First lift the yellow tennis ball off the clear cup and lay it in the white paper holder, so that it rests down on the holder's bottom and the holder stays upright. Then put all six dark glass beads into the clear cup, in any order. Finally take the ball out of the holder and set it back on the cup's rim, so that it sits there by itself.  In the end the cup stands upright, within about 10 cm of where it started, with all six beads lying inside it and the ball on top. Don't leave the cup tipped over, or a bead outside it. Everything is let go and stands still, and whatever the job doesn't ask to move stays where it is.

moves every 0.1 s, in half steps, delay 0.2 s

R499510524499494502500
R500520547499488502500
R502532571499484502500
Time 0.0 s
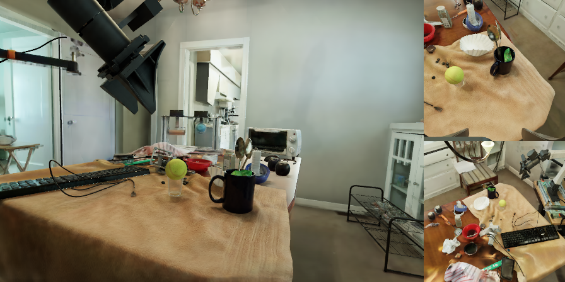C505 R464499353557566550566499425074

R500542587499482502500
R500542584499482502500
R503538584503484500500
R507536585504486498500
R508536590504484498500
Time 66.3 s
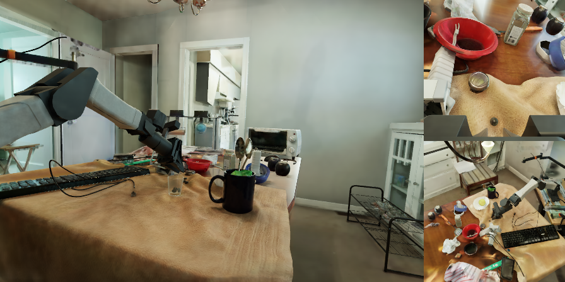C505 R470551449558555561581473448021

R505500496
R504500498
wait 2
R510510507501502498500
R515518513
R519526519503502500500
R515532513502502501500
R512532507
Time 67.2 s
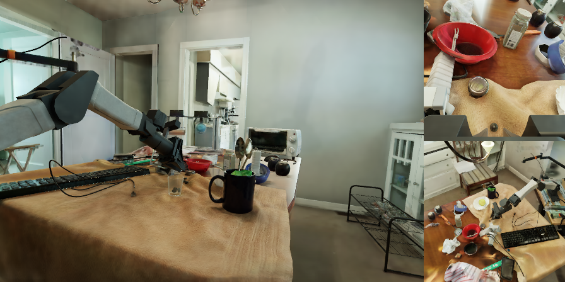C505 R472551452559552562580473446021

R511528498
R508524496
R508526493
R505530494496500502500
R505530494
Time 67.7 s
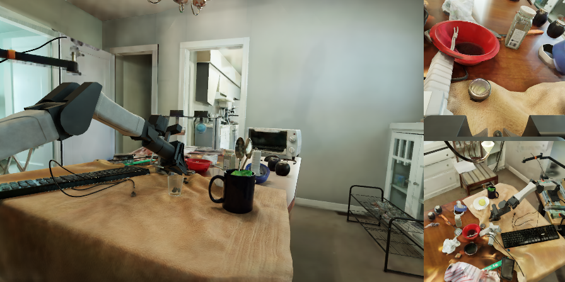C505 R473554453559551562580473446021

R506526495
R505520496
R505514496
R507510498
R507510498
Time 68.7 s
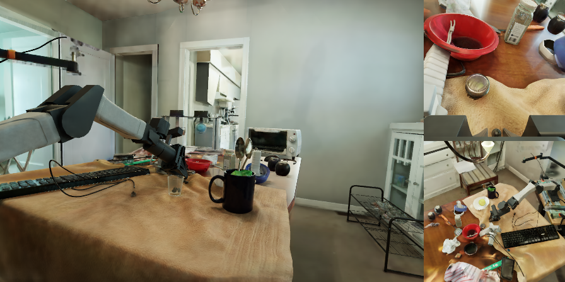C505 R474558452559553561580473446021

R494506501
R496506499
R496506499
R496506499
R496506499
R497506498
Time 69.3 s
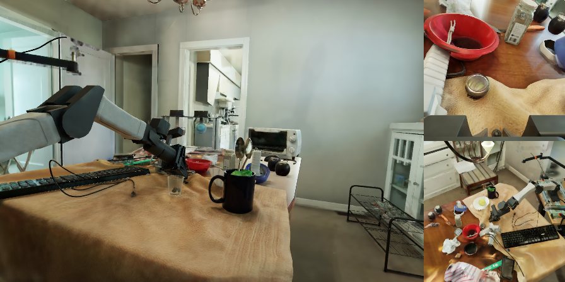C505 R474558452559552562580473446021

R497506498
R497504498
R498504496
R498504496
R498504496
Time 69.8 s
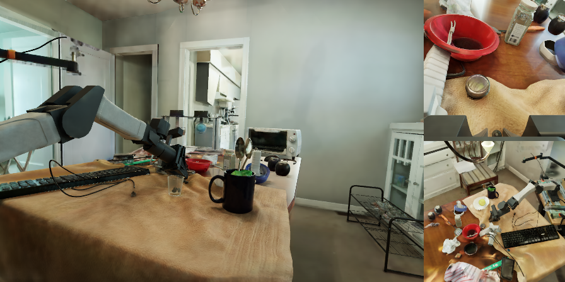C505 R474558453559552562580473446021

R498504496
R498504496
R498504496
R498504496
R501504496497502500486
R500504497497502500486
R500502497497502500495
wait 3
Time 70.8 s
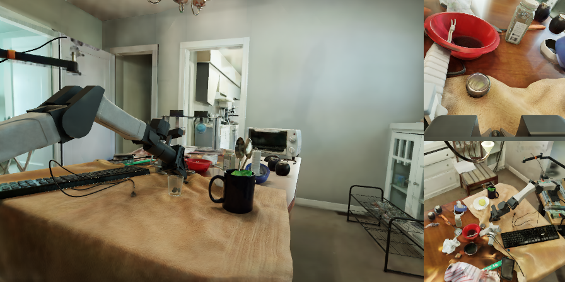C505 R474558452559553562580473447011

R504458501506502499490
R506416505512502497490
R504380488518500506490
R500344470522500514490
R499350477524500511490
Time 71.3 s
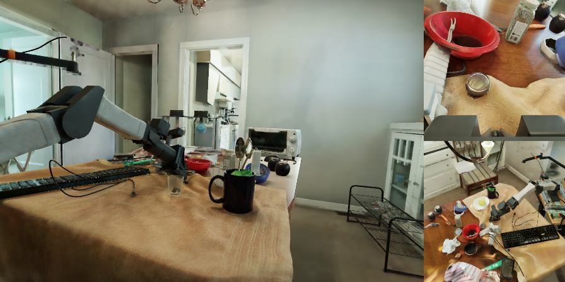C505 R473558451558554561580473447011

R506338465533502517490
R504348448534502525490
R496380428527502530490
R499392427527504527490
R495408436525504523490
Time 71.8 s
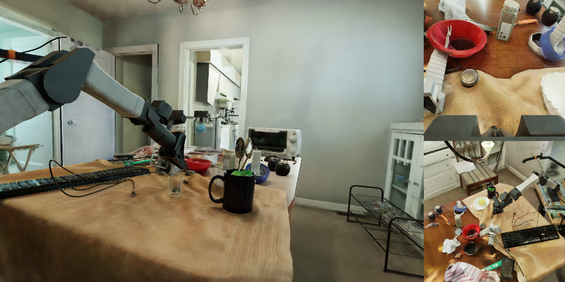C505 R472543438551561560582487444011

R489428437519504519490
R485438437513504512490
R485444437511504508490
R493438462513502502490
R500440473516502499490
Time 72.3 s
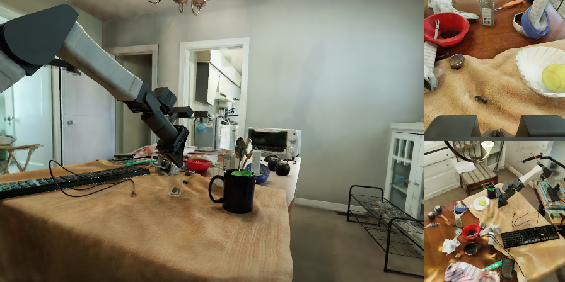C505 R471541420546569556579497439011

R503444480517502497490
R501452476514502498490
R506448482515502496490
R509440492518502496490
R508440499519502494490
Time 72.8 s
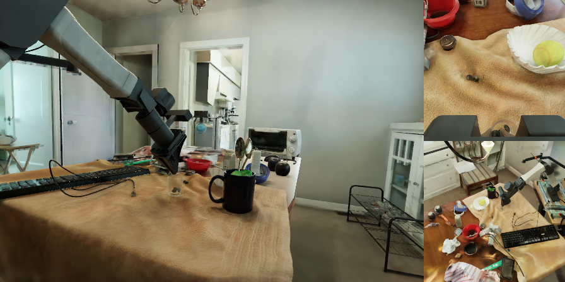C505 R470544411544573552578497437011

R508442503519500494490
R506446505518500493490
R506448505516500495490
R509448504518500493490
R511446506518502493490
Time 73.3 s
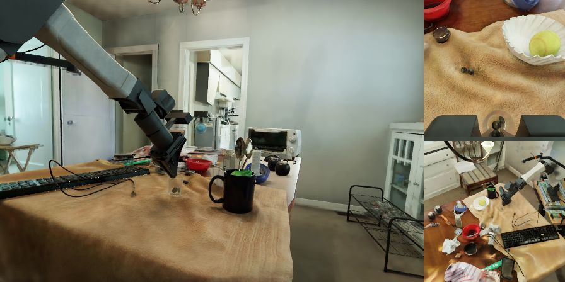C505 R469546408544575550577497437011

R510444507519500494490
R509438514520500493490
R510436517520500493490
R510436517520500493490
R510436517520500493490
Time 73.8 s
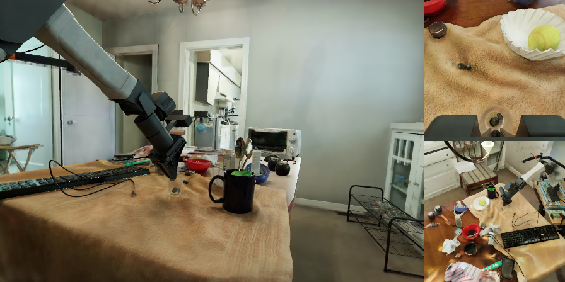C505 R469547406543576549577497436011

R508440516520500493490
R508454516516500492490
R506474512511500496490
R502498507
R498512499
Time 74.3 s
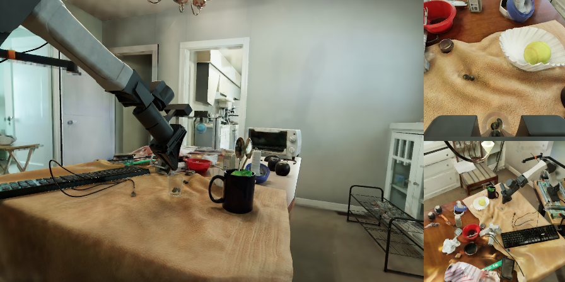C505 R471537409546569556577500436011

R500512497
R500512497
R500510497
R500510497
R500510497
R500510497
R500510497
R500510497
R498510499
R498508499
R498508499
R498508499
R498504499
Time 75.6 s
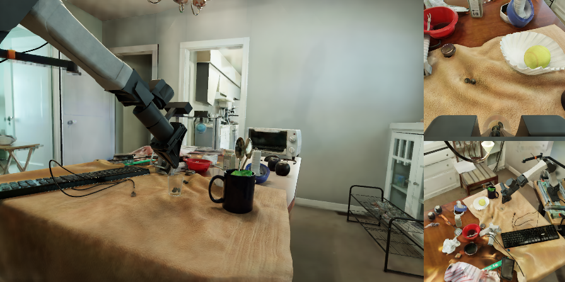C505 R471538409546569556577500436011

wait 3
R500512500497500500490
R502520501496500502490
R502526501
R503524502496500502490
R505514504
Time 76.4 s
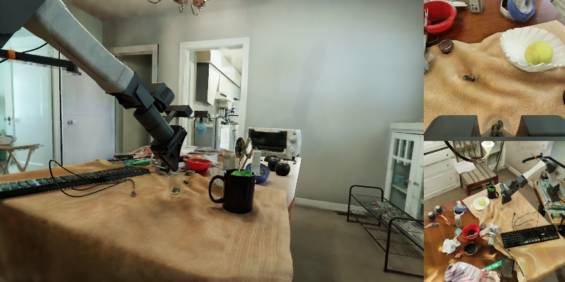C505 R470542408545571554577500436011

R505510504499500502490
R506508505
R508508506500500500490
R508504506
R507496508
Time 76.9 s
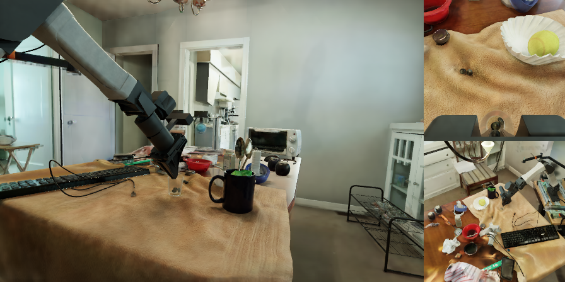C505 R470547408544574552577499436011

R508490509
R508486509
R508486509
R508486509
R508486509
R508488509
R507490508
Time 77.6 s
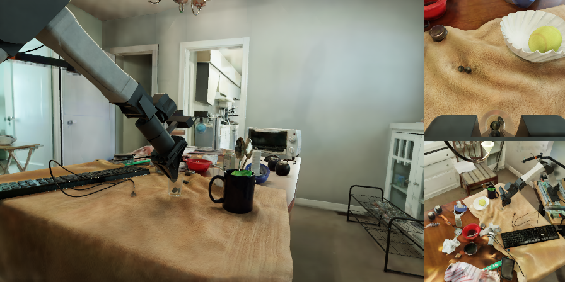C505 R471548408543574551577499436011

R504494505
R502498504
hold
hold
R500496503501500498514
R500494503501500498512
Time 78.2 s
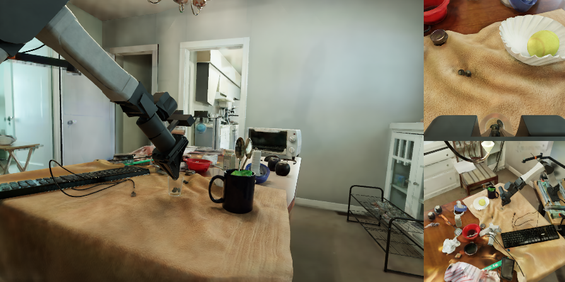C505 R471546408544573552577499436011

R499462502505500496511
R499432502512500494500
R501410516516486492500
R501390528520474493500
R502400544519460494500
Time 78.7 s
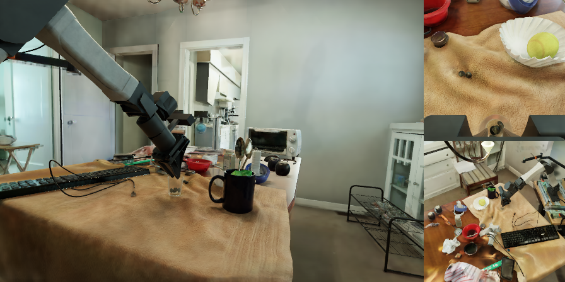C505 R471545409544572554577500436021

R500426550514452498500
R491464546506446502500
R484508543498442506500
R475550534491440508500
R471568529489440512500
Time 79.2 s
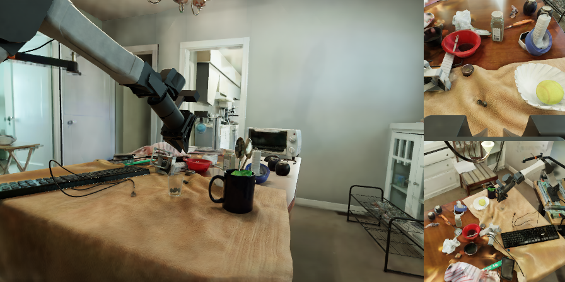C505 R476526422532559574591504458021

R472572534493442510500
R478562546500444507500
R477542531501458506500
R477544525498472506500
R478544516495482506500
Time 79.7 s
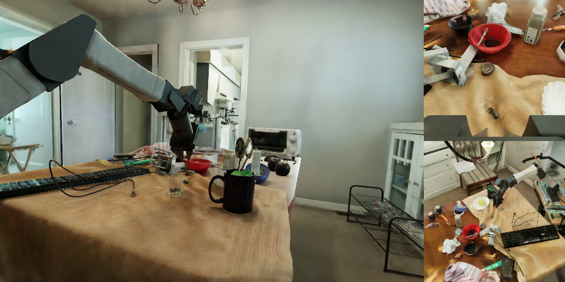C505 R475538432506560580599507488021

R486542522495488504500
R485546517495492504500
R484542508492494504500
R483538503492494504500
R484530505495494504500
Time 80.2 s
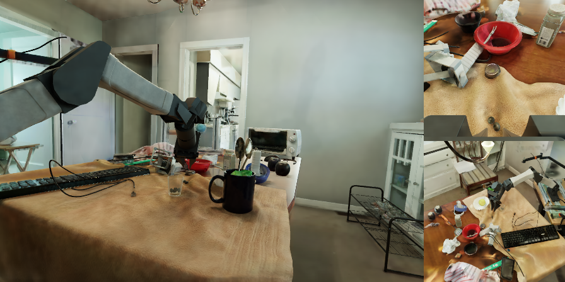C505 R476545436501560580599508493021

R482528504495494504500
R481528506495494504500
R481528506495494504500
R481528506495494504500
R479526505495494504500
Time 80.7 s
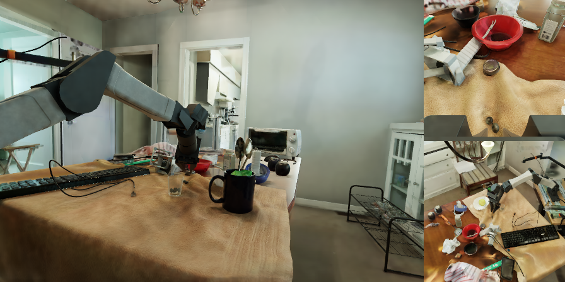C505 R477549437500561579599508493021

R479520502495494504500
R477516501495494504500
R477510501496494502500
R477510501496494502500
R477512501496494502500
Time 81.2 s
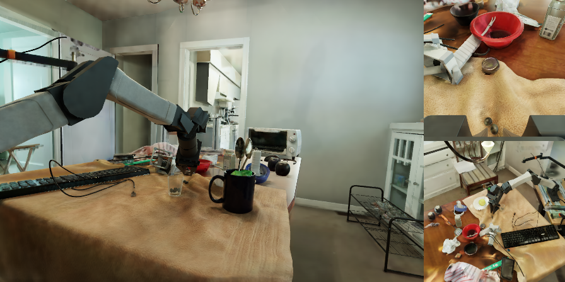C505 R477551438500561579599509494021

R477512501496494502500
R478512499495496504500
R482512497495496504500
R492510494
R499508494
R504506495
R504502498
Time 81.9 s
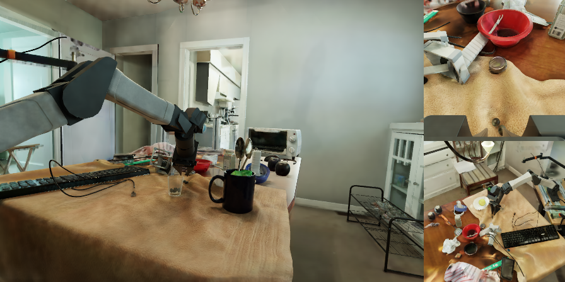C505 R473552438497562578599510496021

R506496499
R507494500
R506494502
R503494502
R502496501
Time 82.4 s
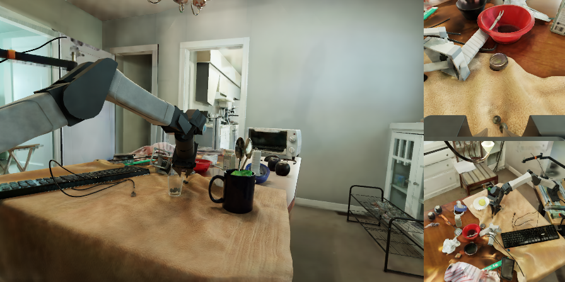C505 R473552438496563578599510496021

hold
hold
R500508510
R500514520501498498500
R501518523
R497522518500498500500
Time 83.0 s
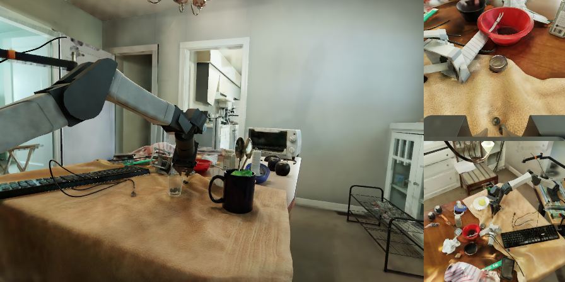C505 R474552439497562579599509496021

R492520511
R491518508
R490516507
R489518504
R491518506
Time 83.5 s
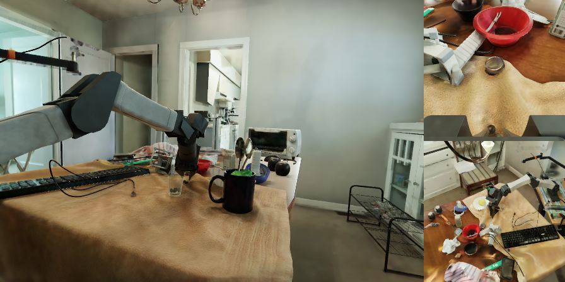C505 R475556441497562579600509497021

R491516506
R491518506
R491516506
R491514506
R491514506
R491514506
R492514504
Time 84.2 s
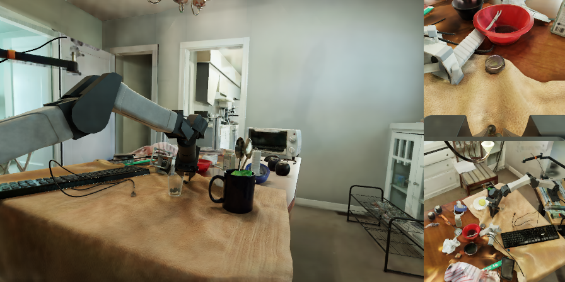C505 R475556441497562579600509497021

R494512501
R497510498
R501508496
R502508494
R502506494
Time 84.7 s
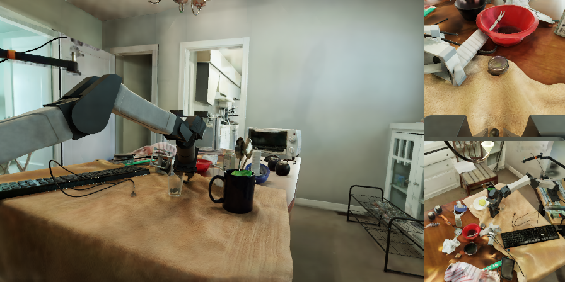C505 R473557443496561579600509498021

R502506494
R502506494496502502486
R502506494496502502486
R502504494496502502495
R501502496
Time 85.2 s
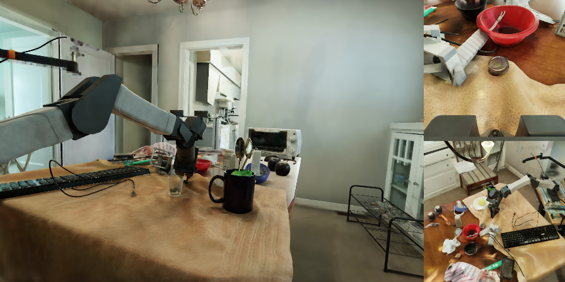C505 R473558442496561579600509498011

R501502496
R501500496
R501500496
hold
hold
hold
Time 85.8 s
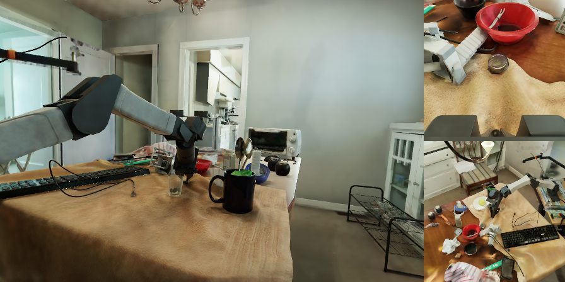C505 R473558442496562578600509498011

hold
R504460505505500496490
R507418510513500492490
R508382503514506488490
R508346496515510483490
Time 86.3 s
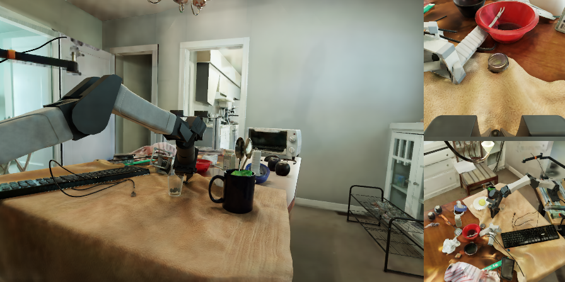C505 R473558441496563578599510497011

R507350498516510485490
R508344486513518482490
R504360468506526482490
R496390445496534485490
R493404435493538485490
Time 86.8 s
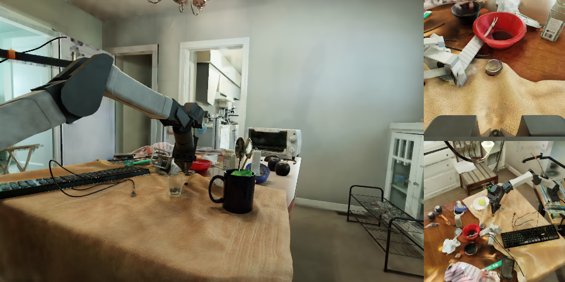C505 R474545436506565576599505488011

R492420427494534488490
R495430426497528490490
R497436433499522492490
R500446446502516494490
R502452460506510495490
